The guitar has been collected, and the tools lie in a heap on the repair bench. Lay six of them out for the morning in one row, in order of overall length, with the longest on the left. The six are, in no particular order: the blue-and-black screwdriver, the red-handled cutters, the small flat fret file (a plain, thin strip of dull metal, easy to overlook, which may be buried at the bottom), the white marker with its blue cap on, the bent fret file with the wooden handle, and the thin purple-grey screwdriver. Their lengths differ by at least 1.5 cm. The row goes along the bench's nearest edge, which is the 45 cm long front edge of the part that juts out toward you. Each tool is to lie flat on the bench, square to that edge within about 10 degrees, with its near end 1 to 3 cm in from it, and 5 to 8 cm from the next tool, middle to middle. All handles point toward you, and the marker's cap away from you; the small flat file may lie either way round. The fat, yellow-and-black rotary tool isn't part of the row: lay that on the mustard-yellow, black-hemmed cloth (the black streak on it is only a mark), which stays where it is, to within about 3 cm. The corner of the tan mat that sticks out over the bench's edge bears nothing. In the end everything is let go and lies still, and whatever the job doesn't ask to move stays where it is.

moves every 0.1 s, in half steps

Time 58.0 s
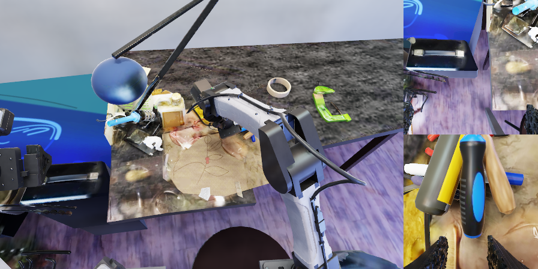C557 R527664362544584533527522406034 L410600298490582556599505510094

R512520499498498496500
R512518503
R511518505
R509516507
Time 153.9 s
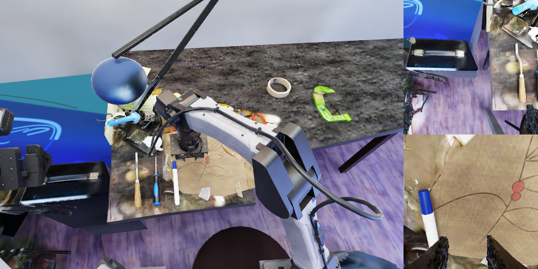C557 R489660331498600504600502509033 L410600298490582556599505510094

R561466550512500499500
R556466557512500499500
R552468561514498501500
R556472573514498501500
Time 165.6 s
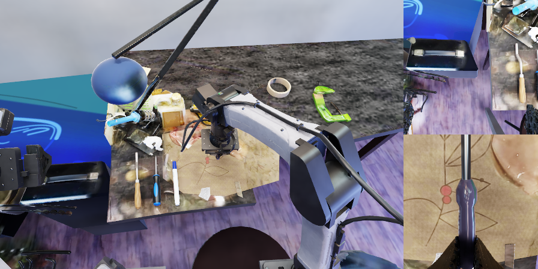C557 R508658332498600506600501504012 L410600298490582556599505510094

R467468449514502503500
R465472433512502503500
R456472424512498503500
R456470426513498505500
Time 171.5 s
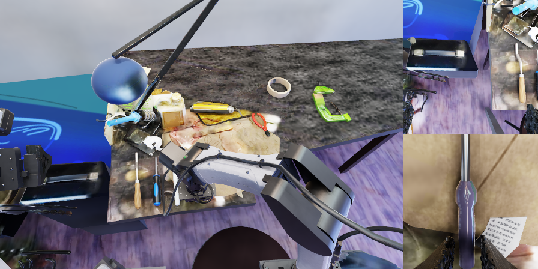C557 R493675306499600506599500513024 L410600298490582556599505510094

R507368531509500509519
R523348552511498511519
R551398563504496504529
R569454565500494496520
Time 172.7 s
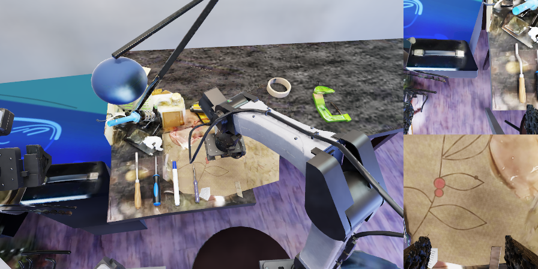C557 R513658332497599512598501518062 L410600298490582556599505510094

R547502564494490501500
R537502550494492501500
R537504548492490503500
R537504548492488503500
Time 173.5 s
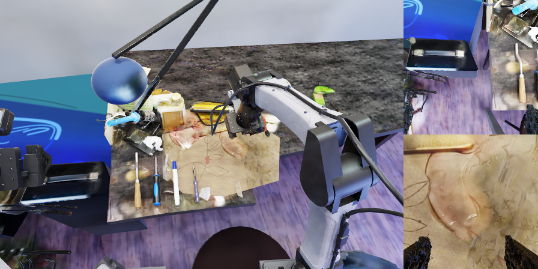C557 R529658351498599513597498523062 L410600298490582556599505510094

R542506560492490505500
R535510543492494505500
R534510539490492505500
R534510541491488507500
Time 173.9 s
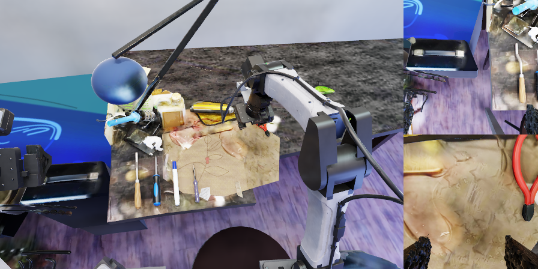C557 R537657360499599514597498525062 L410600298490582556599505510094

R531508545493490507500
R541512546491490507500
R541514546489490507500
R537514548491488507500
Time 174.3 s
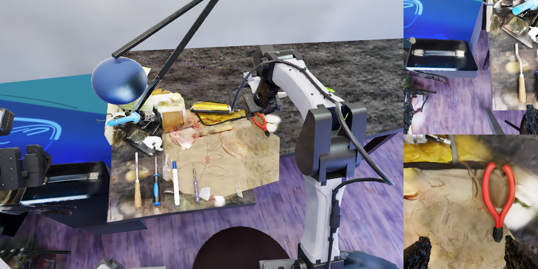C557 R544657371498599515596497529062 L410600298490582556599505510094

R536516541489486507500
R531516529489486507500
R525516524489486507500
R517528512487488507500
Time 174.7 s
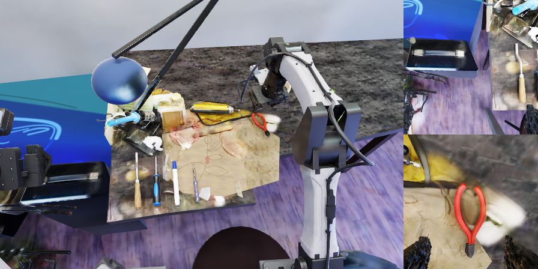C557 R551657379498599516594496533062 L410600298490582556599505510094

R511538507485490508500
R504548496483492508500
R497550490483496508500
R493546487483498508500
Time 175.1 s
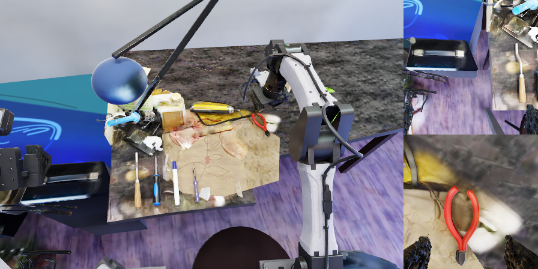C557 R553661380499599511593497537062 L410600298490582556599505510094

R493538491487498509500
R493536493489500509500
R491534493489500509500
R493538493489500509500
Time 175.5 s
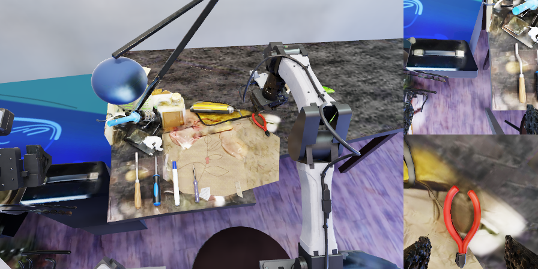C557 R553663379499600510593498538062 L410600298490582556599505510094

R493544491487500509500
R491538491489500509500
R493534493491502509500
R493528493491502509500
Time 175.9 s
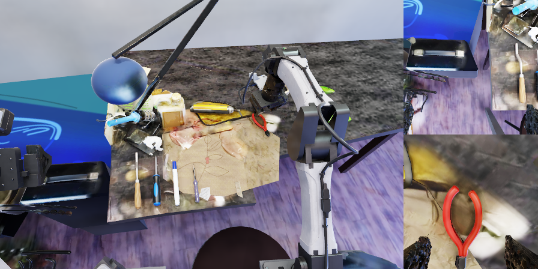C557 R553665379499600508593498538062 L410600298490582556599505510094

R493528493491502509500
R491528493491502509500
R491528493491502509500
R493528493491502509500
R493528493491502509500
R493528493491502509500
R493528493491502509500
R493528493491502509500
R493524495493502509500
R496512496495502507500
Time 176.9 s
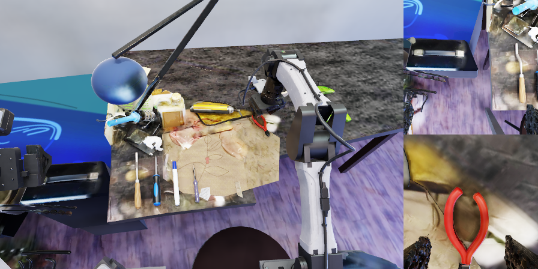C557 R552669378496600505593502537062 L410600298490582556599505510094

hold
R498492500
R498492500
R500494498
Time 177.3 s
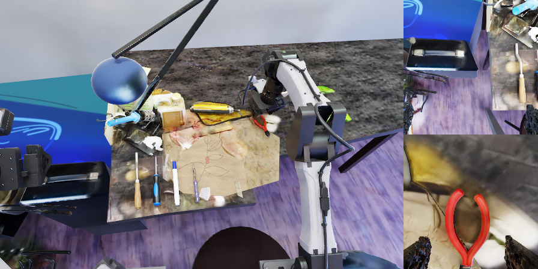C557 R552669378495600505593503537062 L410600298490582556599505510094

R500496498
R500496498
R500496498
R500496498
R500496498
R500496498
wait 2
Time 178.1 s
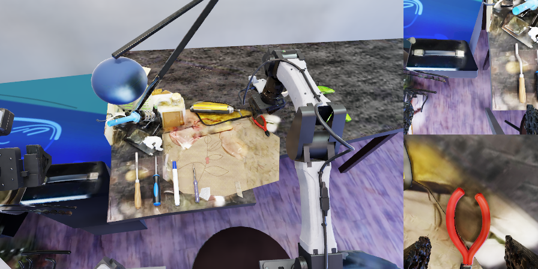C557 R552669378495600504593503537062 L410600298490582556599505510094

hold
R496500502499502494500
R493502507499502490500
R491506511501502488500
R493510509503504488500
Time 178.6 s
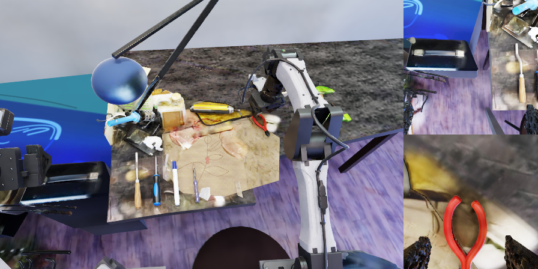C557 R552669380495600505593503536062 L410600298490582556599505510094

R492510505503502488500
R492504503503502490500
R494504501505502491500
R496504500505502491500
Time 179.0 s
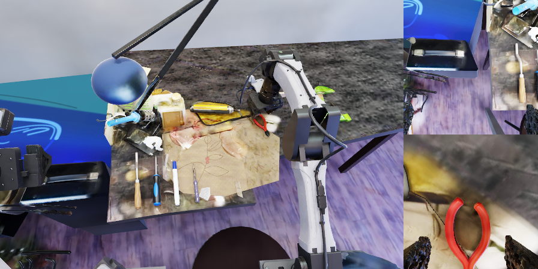C557 R551672379497600503594502535062 L410600298490582556599505510094

R498500502507500491500
R495484515513500493500
R494480517514500495500
R493480515512500495500
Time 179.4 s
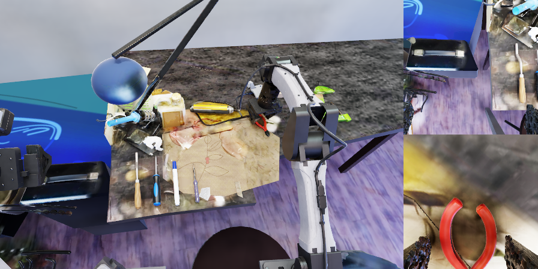C557 R551675378498600501594502535062 L410600298490582556599505510094

R493482513511500493500
R495486511509500493500
R495492509507500493500
R495496507507500493500
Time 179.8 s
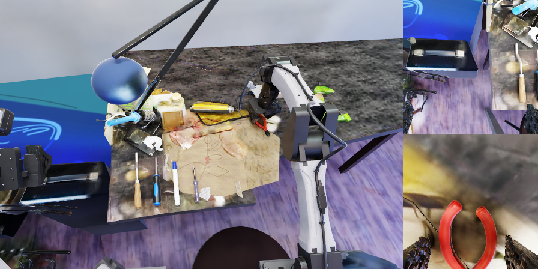C557 R551676378498600501594502535062 L410600298490582556599505510094

R495500507505500493500
R494504505505498493500
R500500500500500500500
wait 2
R496500500
R496500500500498498495
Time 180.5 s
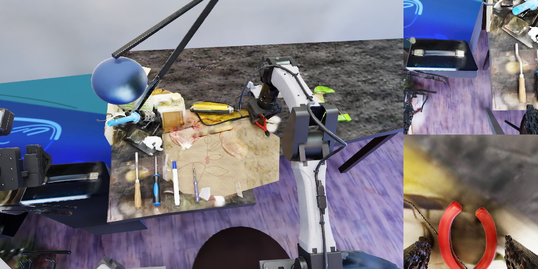C557 R551676378498600501594501535061 L410600298490582556599505510094

R496500500500498498495
R496500498500498498490
R498500498500500498490
R496500496500500498490
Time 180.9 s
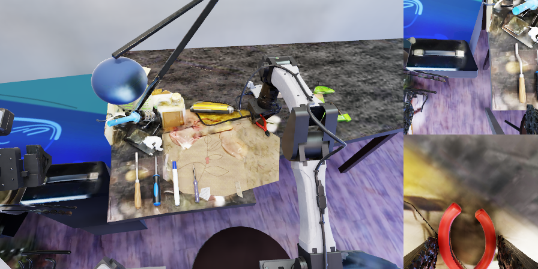C557 R551676378498600502594501535049 L410600298490582556599505510094

R496500496500500498490
R496500496500498498490
R498500496500498498490
R498500498500500498495
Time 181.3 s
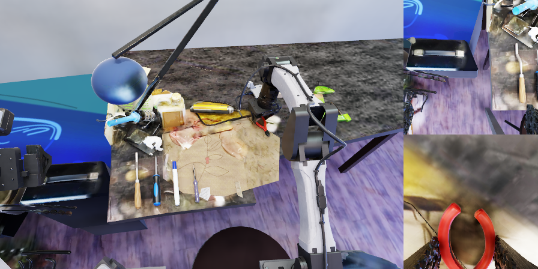C557 R551676378498600502594501535044 L410600298490582556599505510094

R498500498500500498495
R498500496500498498495
R498500496500498498505
R496500496
R496500496
R496500496
R498500496
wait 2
R500466498504500500500
R500430496510500499500
R500406496514500499500
R499384494516498500500
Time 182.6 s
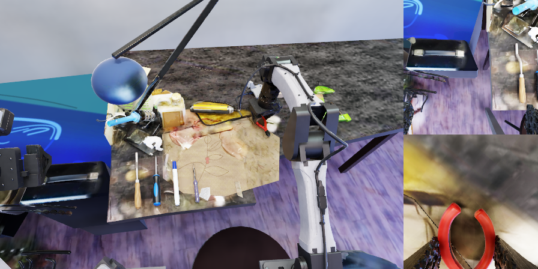C557 R551674378498600502594501535044 L410600298490582556599505510094

R500380496518488500500
R500392496518478498500
R493408491516462496500
R491422487514452495500
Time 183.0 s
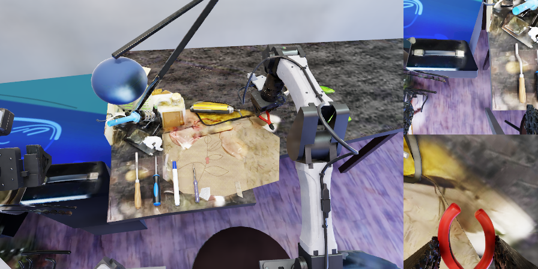C557 R551664378497600507590499544044 L410600298490582556599505510094

R488432477512444495500
R483436476512440495500
R479440476512436495500
R476442482516434494500
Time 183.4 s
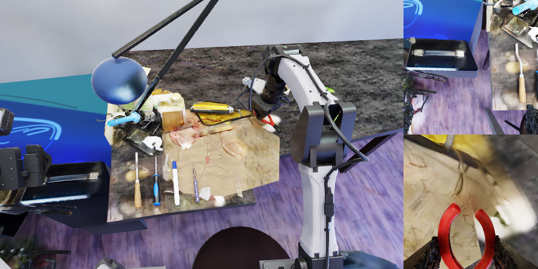C557 R550661372497600504575500566044 L410600298490582556599505510094

R480448484516434494500
R486454483515436492500
R491454487515436492500
R492456485513438491500
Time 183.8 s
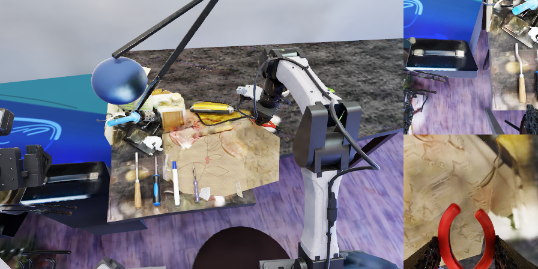C557 R548660366497600501553501585044 L410600298490582556599505510094

R492458485513436493500
R490462481513436493500
R490466481512436495500
R490470485514436495500
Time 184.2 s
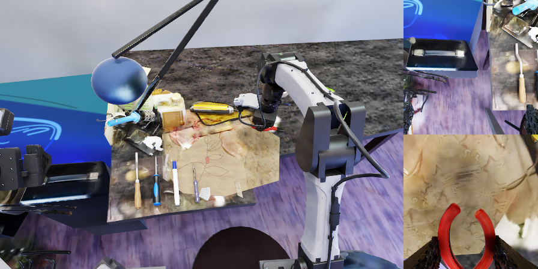C557 R546661361498600498526502596044 L410600298490582556599505510094

R491476489514436497500
R493482489512436497500
R493484495514436497500
R492488499514436499500
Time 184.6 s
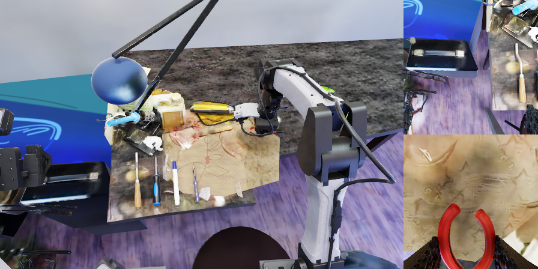C557 R546664356498600496498504600044 L410600298490582556599505510094

R492492503514440499500
R493494507516442498500
R495504509514456499500
R497508508510468497500
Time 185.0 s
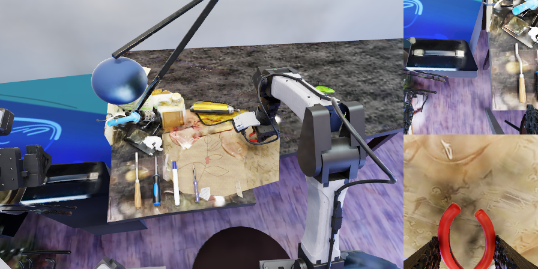C557 R546669354498600495475505597044 L410600298490582556599505510094

R497506512510478497500
R497508512508486497500
R499516506506490497500
R500518502502494498500
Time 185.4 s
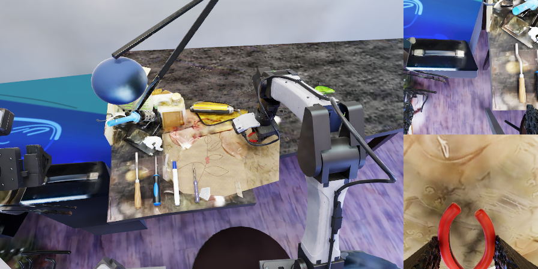C557 R545671356498600497470502595044 L410600298490582556599505510094

R500522500
R502522500
R504524500500498498500
R504526500
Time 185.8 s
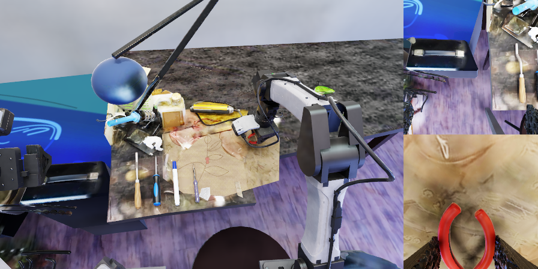C557 R545673355498600497470502595044 L410600298490582556599505510094

R504524502500498500500
R502518500
R502512500
R500510500
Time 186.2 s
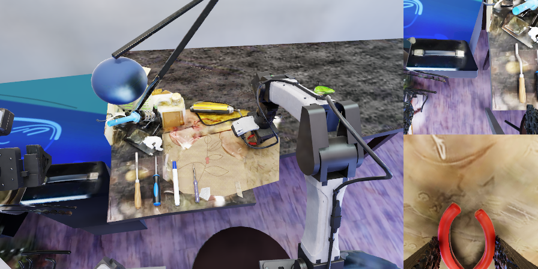C557 R545674356498600497469502595044 L410600298490582556599505510094

R500508498
R500508498
R500508498
R500508498
R500508498
R500508498
R500508498
R500508498
R500506498
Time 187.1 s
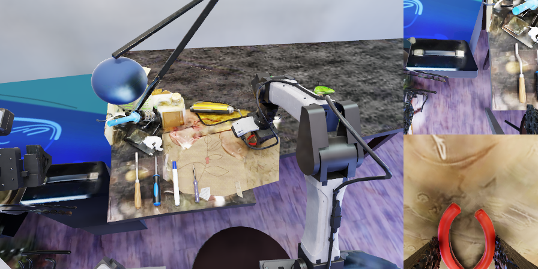C557 R545675355498600497468502595044 L410600298490582556599505510094

hold
hold
hold
hold
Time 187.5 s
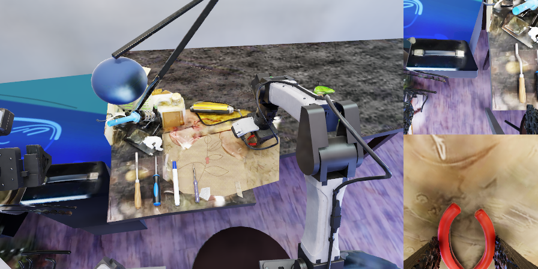C557 R545676356498600497468502595044 L410600298490582556599505510094

R500500500500500500514
R500500500500500500513
R500500500500500500509
hold
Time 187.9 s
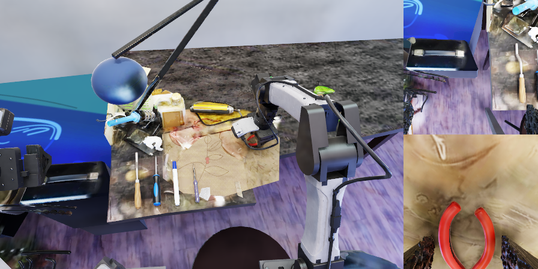C557 R545676356498600497468502595056 L410600298490582556599505510094

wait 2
R499460506504500500500
R497422510508500501500
R495394513514502499509
R493370511520502496509
R496388504516548498505
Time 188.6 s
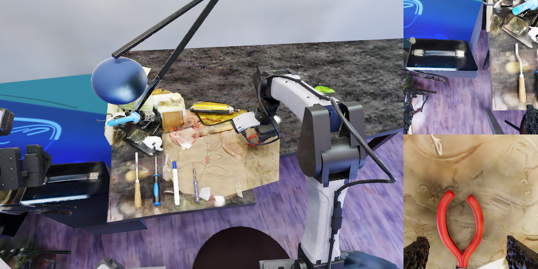C557 R545668357498600500470499595065 L410600298490582556599505510094

R498410500514592501500
R500438500508630503500
R502454498506650503500
R500456498507658505500
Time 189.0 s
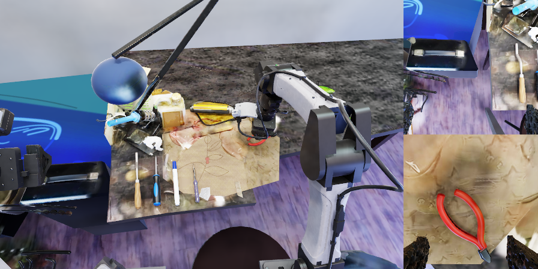C557 R545664357498600502525498597065 L410600298490582556599505510094

R500456502509664505500
R498456504509666505500
R498456504509668505500
R498456504509668505500
